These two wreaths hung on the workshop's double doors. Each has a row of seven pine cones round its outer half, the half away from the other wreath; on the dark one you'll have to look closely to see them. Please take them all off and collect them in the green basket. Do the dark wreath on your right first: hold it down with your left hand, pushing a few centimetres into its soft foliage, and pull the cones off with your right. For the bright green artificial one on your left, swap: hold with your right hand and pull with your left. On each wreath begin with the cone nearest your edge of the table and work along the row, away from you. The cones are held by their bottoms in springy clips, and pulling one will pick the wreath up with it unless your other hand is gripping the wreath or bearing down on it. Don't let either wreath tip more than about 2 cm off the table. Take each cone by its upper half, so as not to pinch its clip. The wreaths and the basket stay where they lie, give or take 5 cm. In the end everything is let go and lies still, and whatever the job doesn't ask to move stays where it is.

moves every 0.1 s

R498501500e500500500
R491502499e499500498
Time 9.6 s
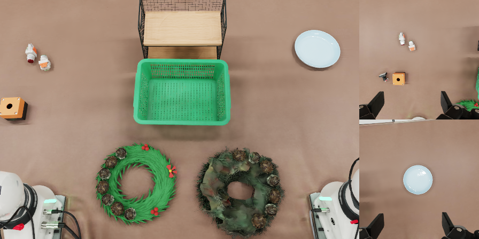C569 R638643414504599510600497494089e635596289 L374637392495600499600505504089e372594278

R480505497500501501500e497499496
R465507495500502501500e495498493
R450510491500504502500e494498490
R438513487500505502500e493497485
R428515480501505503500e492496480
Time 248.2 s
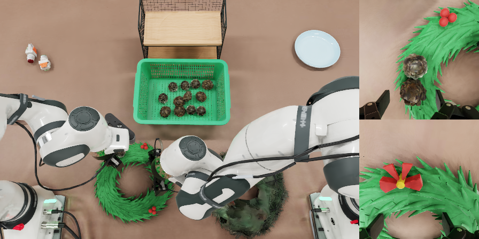C569 R471757290459591492520500402089e577621286 L436750304495600494576500435075e375594273

R503516499
R503516499
R503516499
R503516499
R503516499 L499501499
R503516499 L498501498
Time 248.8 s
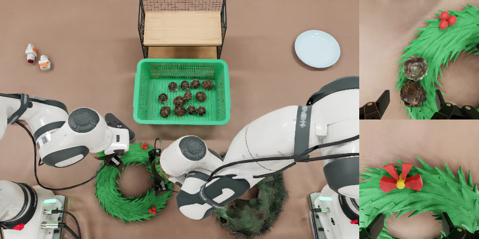C569 R471757290459591492520500402089e577621286 L437750304496600496576500435075e375594273

R503516499 L499501498
R503516499
R503516499
R503516499
R503516499 L499500499500500500460
R503516499 L499500500500500500460
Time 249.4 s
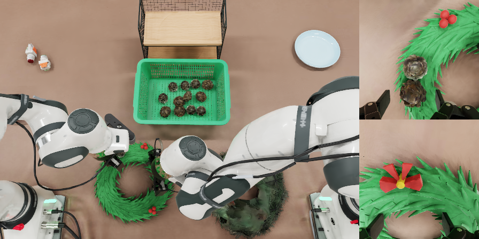C569 R471757290459591492520500402089e577621286 L436751304496600496576500435066e375594273

R503516499 L499500500500500500460
R503516499 L500500500500500500460
R503516499 L500500500500500500460
R503516499 L500500500500500500464
R503516499 L500500500500500500464
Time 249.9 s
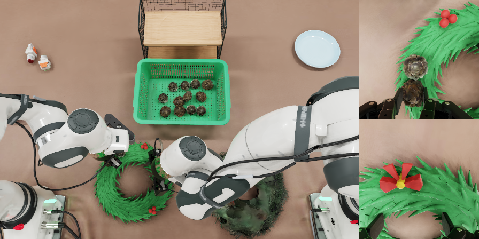C569 R471757290459591492520500402089e577621286 L436751304496600496576500435036e375594273

R503516499 L500500500500500500464
R503516499
R503516499
R503516499
R503516499
R503516499 L500496500
R503516499 L499492499
R503516499 L499488499
R503516499 L498485499
R503516499 L498485499
R503516499 L498485499
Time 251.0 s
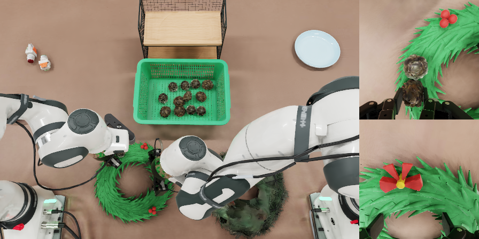C569 R471757290459591492520500402089e577621285 L436750304495600496576501435036e374594273

R503516499 L498486499
R503516499 L498486499
R503516499 L498488499
R503516499 L498489499
R503516499 L498491499
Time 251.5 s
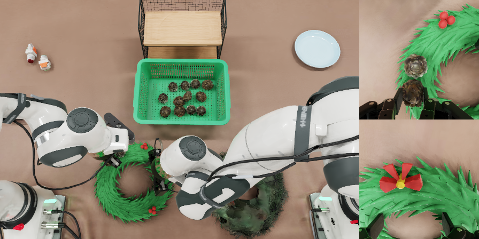C569 R471757290459591492520500402089e577621286 L436749304496600496576501435036e372593272

R503516499 L498492499
R503516499 L498493499
R503516499 L498494499
R503516499 L498494499
R503516499 L498494499
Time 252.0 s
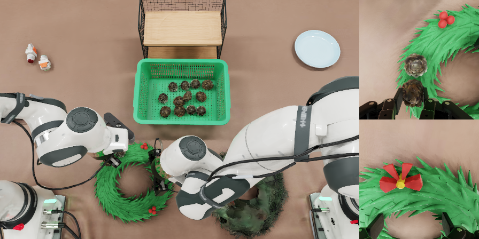C569 R471757290459591492520500402089e577621286 L436748304495600496576501435036e371593272

R503516499 L498495499
R503516499 L498495499
R503516499 L498496499
R503516499 L498496499
R504516499 L498496499
R503516499 L498496499
R503516499 L498496499
R503516499 L499497499
R503516499 L499497500
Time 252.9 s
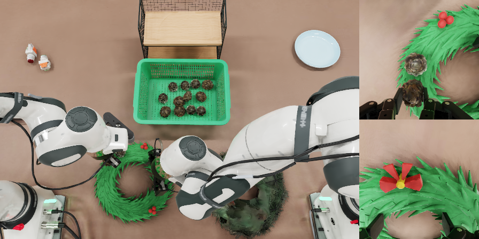C569 R471757290459591492520500402089e577621286 L436747304496600496576500435036e370593272

R503516499
R503516499
R504516499
R503516499
R503516499
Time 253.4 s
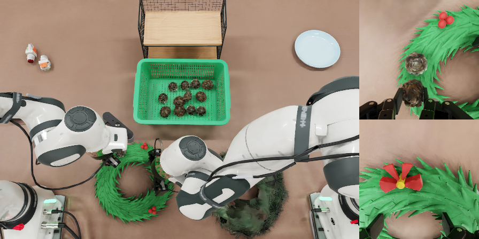C569 R471757290459591492520500402089e577621286 L436747304496600496576500435036e369593271

R503516499
R503516499
R503516499
R503516499 L501486501
R503516499 L501470501
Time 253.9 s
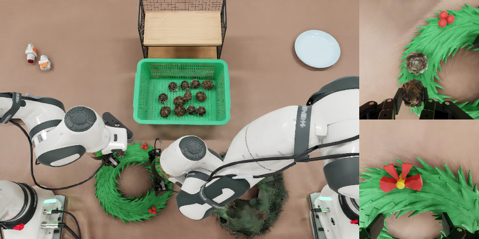C569 R471757290459591492520500402089e577621286 L435746304495600495576501435036e367594270

R503516499 L507452511
R503516499 L514438520
R503516499 L520443530
R503516499 L523454535
R503516499 L524469537
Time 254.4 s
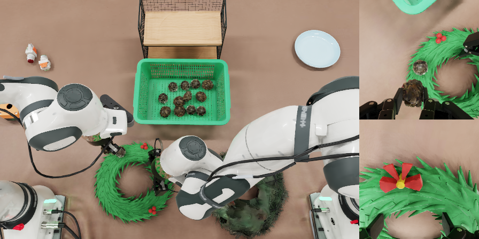C569 R471757290459591492520500402089e577621286 L440727311497600497577501437036e355595265

R503516499 L525483541
R503516499 L527492544
R503516499 L529499547498502502490
R503516499 L531505549498504503490
R503516499 L533509550498505503490
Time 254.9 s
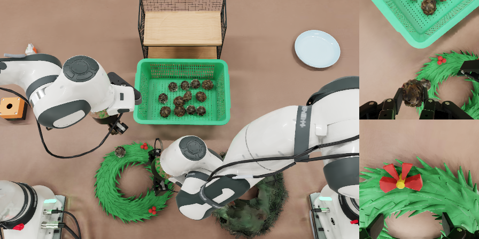C569 R471757290459591492520500402089e577621286 L447719325499600498577500436036e361594269

R503516499 L534510549498506503490
R503516499 L535510548498510503490
R503516499 L536510547498513503490
R503516499 L536510546499515502490
R503516499 L536510546499517502490
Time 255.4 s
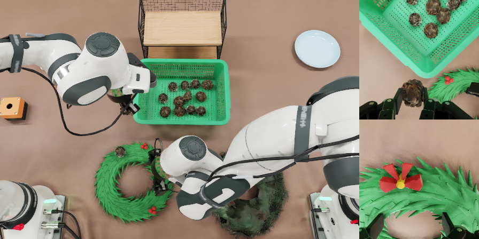C569 R471757290459591492520500402089e577621286 L456718342497600501568503427036e375594276

R503516499 L537510546499518502490
R504516499 L536511545499518501490
R503516499 L536514546499519501490
R503516499 L535517547500520501490
R503516499 L533519544500519502490
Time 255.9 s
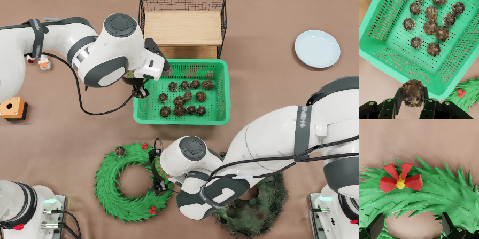C569 R471757290459591492520500402089e577621286 L464717357497600505550506413036e388596282

R503516499 L533528543500519501490
R503516499 L534536542500520501490
R503516499 L532540539500519501490
R503516499 L532548536502518500490
R503516499 L531553533503518499490
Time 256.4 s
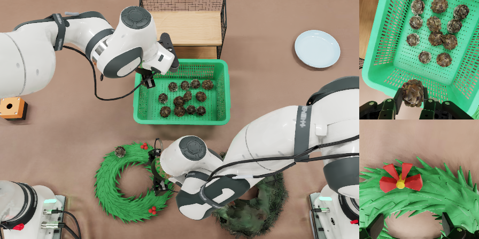C569 R471757290459591492520500402089e577621286 L471724370496600508529509405036e399601288

R503516499 L531557529503519498490
R503516499 L527562523502519498490e547531521
R503516499 L522563519502517498490e544531520
R504516499 L518560515502516499490
R504516499 L514550513502512499490
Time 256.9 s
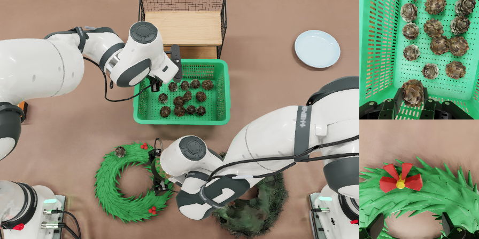C569 R471757290459591492520500402089e577621286 L476741375500599512510512401036e410608294

R503516499 L512543511501508499490
R503516499 L511538509501505499490
R503516499 L511535507500504499490
R503516499 L510533506500504499490
R503516499 L510532506500503499490
